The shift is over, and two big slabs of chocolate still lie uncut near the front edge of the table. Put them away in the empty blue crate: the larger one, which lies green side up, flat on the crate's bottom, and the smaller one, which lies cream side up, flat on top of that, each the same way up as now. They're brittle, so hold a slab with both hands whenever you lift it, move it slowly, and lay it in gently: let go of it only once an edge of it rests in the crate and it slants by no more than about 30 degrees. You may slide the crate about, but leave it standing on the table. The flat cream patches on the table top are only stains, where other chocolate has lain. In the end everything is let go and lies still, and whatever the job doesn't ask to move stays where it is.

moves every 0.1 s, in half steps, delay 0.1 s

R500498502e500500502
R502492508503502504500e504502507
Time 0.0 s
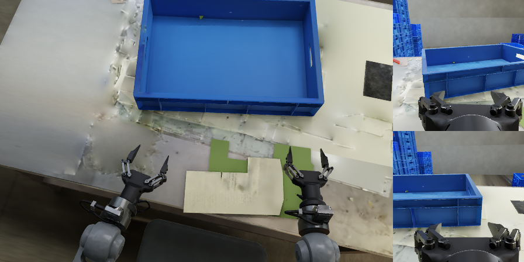C569 R572748335509529595600500491090e570733172 L463742333537526589593498463090e401724185

R503486516506504509500e509502514
R505482524507504513500e515504522
R508476531507506515500e519504531
R512472536508508519500e522504536
R512470540509510523500e527502541
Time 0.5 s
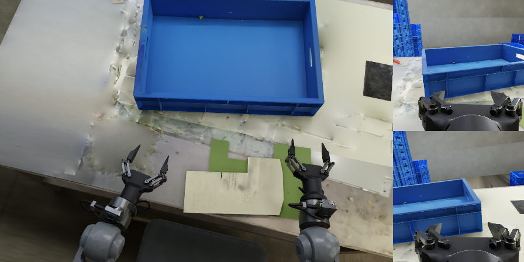C569 R573744340510526596598512486090e572733176 L463742333537526589593498463090e401724185

R517472542509512525500e530502547
R519476545506512527500e531500551
R523482544504514530500e534498556
R527484543502516532500e536494558
R525496542499516533500e537490560
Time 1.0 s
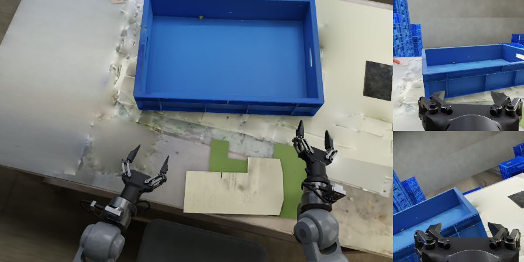C569 R578740351516526595587542474090e580733189 L463742333537526589593498463090e401724185

R526500540495518534500e539486561
R526510536491518535500e539482561
R522514530488516533500e539478559
R519522523484516534500e538476558
R516526517482518534500e538472558
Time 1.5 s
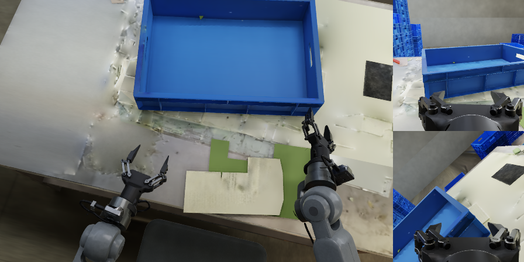C569 R583745358520540589565563457090e589729202 L463742333537526589593498463090e401724185

R512530510478516533500e536470556
R506532501476514531500e535468550
R505528493475514530500e534466546
R497526486475514528500e532464545
R494522481475512526500e531464541
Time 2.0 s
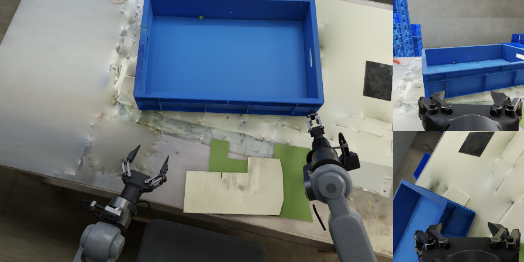C569 R583755357515565574535567434090e597722215 L463742333537526589593498463090e401724185

R489518478474510524500e528464537
R490512473474510522500e525466532
R488506472478508521500e520470527
R490502473481506518500e519472521
R491502475482506514500e516476517
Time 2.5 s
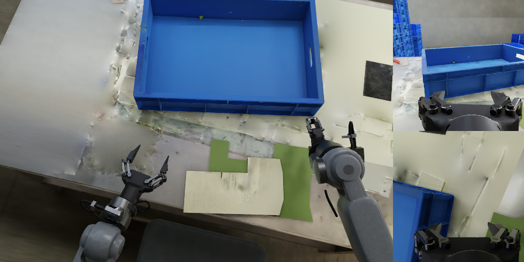C569 R578760349504583556515555418090e603714223 L463742333537526589593498463090e401724185

R494498481486506511500e511480516
R493496485489504508500e509484513
R500498492495502503500e506490507
Re503496504
hold
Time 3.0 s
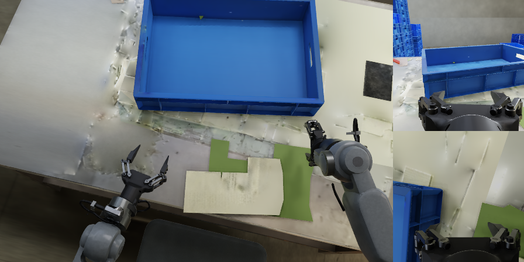C569 R576760345498588547508547412090e605710225 L463742333537526589593498463090e402724185

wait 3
R500502500 L505502503497500496500
R500504500 L507504505494498491500
R500506502500500500487 L514506509488496482490
R499510504500500500487e511484504 L521510514483496477490e496516529
R499512506500500500481e513480505 L522510518482496473485e488518539
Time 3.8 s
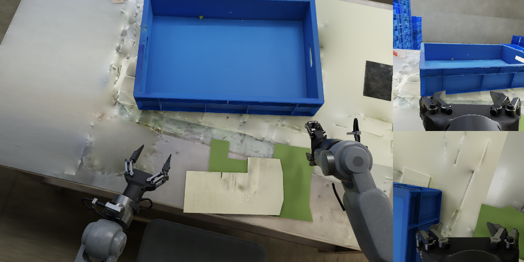C569 R576761345498588547508547412083e605710225 L465744335538529588593486465084e405726187

R505510505500500498488 L528514515480498473491
R503510505500500500483 L528514517478496472487
R499512506500500500488 L524510520480494471491e509522535
R499512506500500500483 L519510521482494473486e495516538
R497512507500500500488e505490505 L526514515480498473490
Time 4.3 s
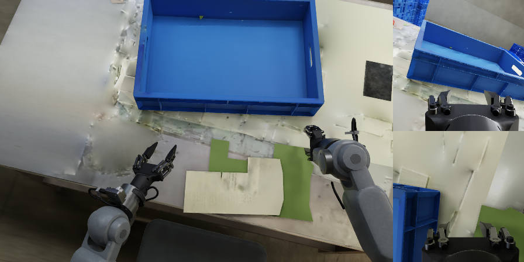C569 R577764346499588547508547412057e607708226 L471746339543534584586456474064e407732195

R497512507500500500483e507488505 L528514517478496472486
R503510505500500500488 L523512522480494471491e513518534
R503510505500500500484 L532518528479494476483e506520548
R501512506500500500489 L547528529476496480487
R497510507502498500483 L560526533476496480476
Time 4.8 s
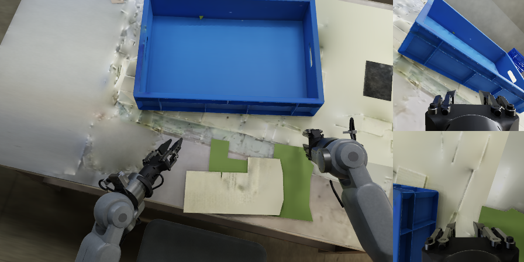C569 R577767347499589546508546412033e607707227 L479750344548540578573433489043e412737204

R497508505502498500488 L558528535476496484482e532524565
R496510503500500500493 L553524532481496488489e507516566
R496510503500500500489 L553528530482498491484
R497510505500500500490e503494504 L559532531478498490486
R499510504500500500493e503492504 L555526532480498490491e523510565
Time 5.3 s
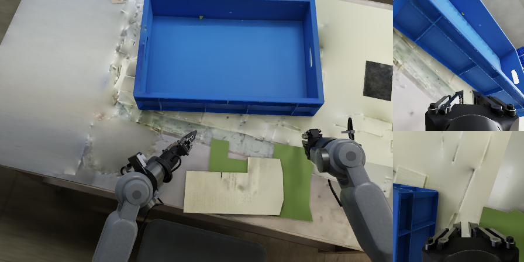C569 R577769348499588547508547412013e607708228 L493757352551549571564424507014e423743219

R503508504500500500495 L554526526476496493491e514506571
R501510506 L551534522469494500493
R499514504500500500493 L553526512468494502500
R496518503 L546522505468494504500e537498570
R496520503 L539522502467494507500e519492576
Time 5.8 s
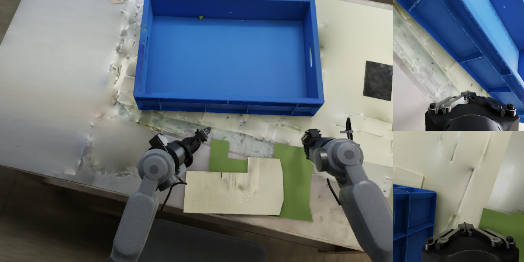C569 R577772349499588547508547412000e607707228 L505765357548565559561427531000e435744235

R498522502 L535524501467494511500
R498520502 L537522501471494508500
R496518503 L535524499475496505500e513486563
R496512501 L518516500486498503500e474490550
R496508499 L503520504495500505500
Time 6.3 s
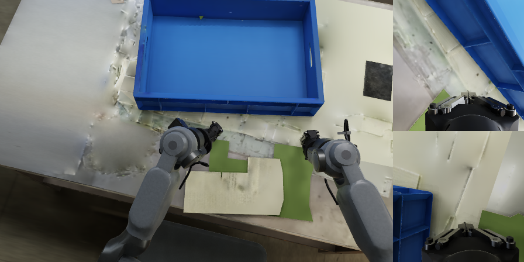C569 R577776350499588547508547412000e606708229 L514771357541581542562441552000e441742251

R498508500 L504526499
R498508500 L506524499e466494521
R496506501 L504514497498500500500e455492528
R496504501 L498514500
R496506501 L504512499
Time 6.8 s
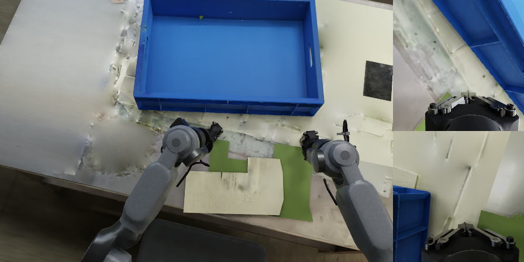C569 R577777350499588547508547412000e605709228 L514776358540582540563444553000e433740257

R498506500 L502516498e464492522
R498506500 L502512498e453488530
R498506500 L496512501
R496508499 L504510497
R498510498 L502510498e473490520
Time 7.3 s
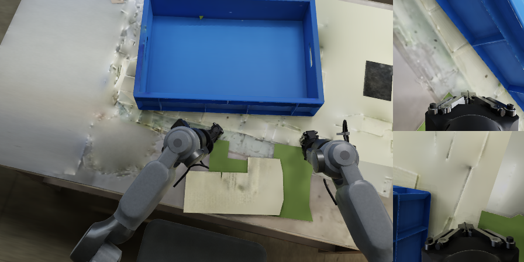C569 R577778350499588547508547412000e605709228 L514778358540582540563443553000e427739260

R497510496 L500510498e466486525
R497510496 L496510499
R497510495 L497508496
R497510495 L497508496
R497510495 L497508496
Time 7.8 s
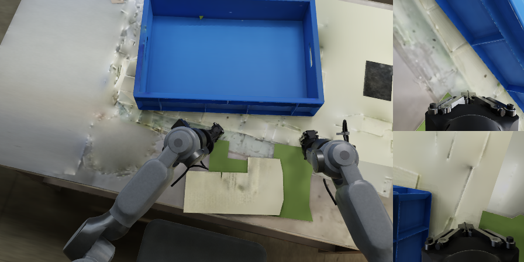C569 R577778351499588548508548412000e605709228 L515778358540582541563443553000e423737263

R497510495 L497508496
R497508495 L497508496
R497508495 L497508496
R497508495 L497508496
R497510495 L497508496
R497510495 L497508496
R497508495 L497508496
R497508495 L497508496
R497508495 L497508496
R496508491 L496506493
R495508485 L495506487
R492508473 L493506475
R491506465 L491506467e467496497
R489506457 L490506461e460494494
R488506451 L489506457
R487506446 L492506451
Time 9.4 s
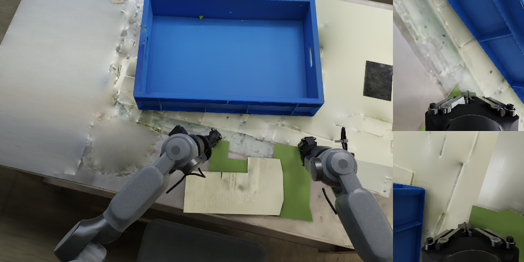C569 R575778345499588548508548413000e607709223 L513778353540582541563443553000e418737261

R486506442 L492506449
R486508440 L492506449
R488508439 L492506451e471498479
R486508440 L492506451e471498479
R486506442 L490506449
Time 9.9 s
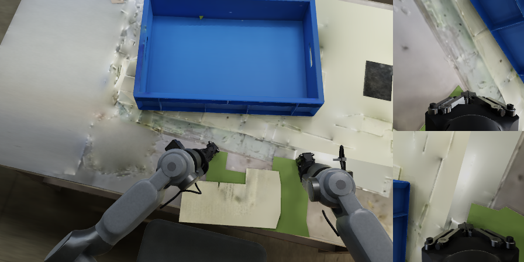C569 R572778332499588548508548413000e610706214 L510778343540582541563443553000e412738255

R488506449 L493504455
R489504457 L494504462
R495496475 L498496478
R498488488 L500488490
R499464504500500500514 L502464498500500500514
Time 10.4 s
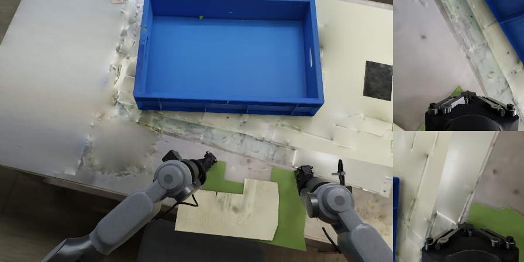C569 R570777323499588547508547412000e613704209 L508778335539583540563444553000e407737250

R499442516502500500507 L502442502502500498505
R498432541504500499520 L496436493509500492506
R497434554504500499516 L482444483514498487500e450488474
R493442555504500501512 L480460473512498487500e448488466
R489448557504498501532 L477468466514496487511
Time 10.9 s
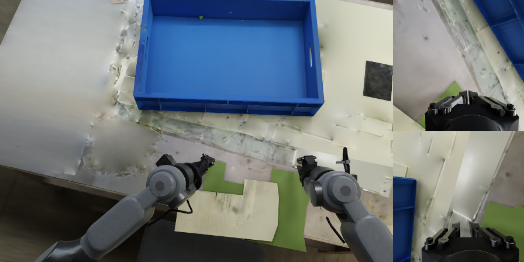C569 R570766329499589546508546412020e613703215 L506768331542579544561439551006e402736248

R488450562504498501529 L473470457517494484510
R487450568504500501519 L467476448517496482507
R489464547504500499505 L478480464512498487500
R488468549504500499518e495484548 L474482464512496489511
R486470560502500500517e494478558 L471472459517494482510
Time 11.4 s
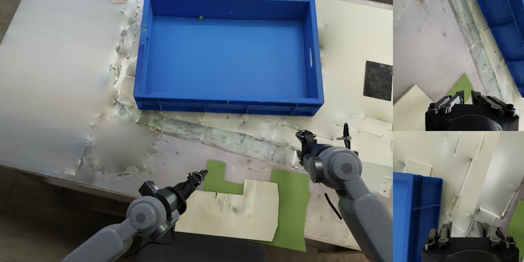C569 R568756342499588548508548413053e610703227 L499764321549568554551427545017e387730230

R489460574504500499511 L464480444517496482507
R490472549 L477484466512498489500
R486482550 L476488464510496490508e474462440
R486486562 L470478461517494484508e468446423
R481480575e476480564 L464490442515494485506
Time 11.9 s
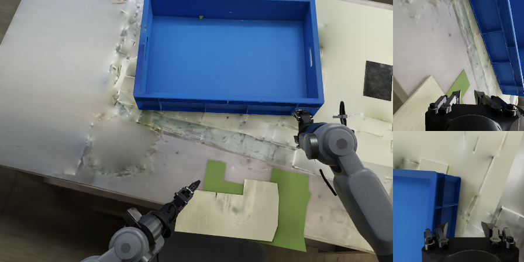C569 R566752355499587549508548413067e606701239 L492760310555552565539415536030e376718212

R484484552e490476543 L474492464510496490500
R492486549 L476498462509496492500
R493490555 L470494453516492487500
R487490564504498501500 L466508435515492485500
R488490543 L477510460509496492500
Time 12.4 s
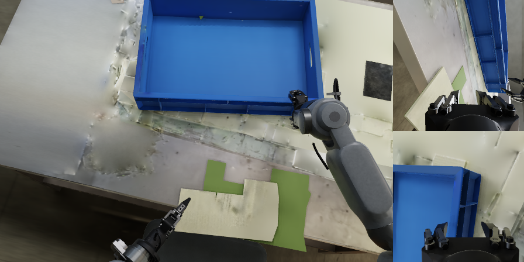C569 R563749371499587549508549413067e601697251 L484759296558534574524406524034e370704196

R495494524 L479512459509496492500
R498496521e497486515 L476500452515494485500
R499496523e495484517 L470522433513492485500
R501494516 L481516459509494492500e518488460
R498494509 L485524458509496492500e525500464
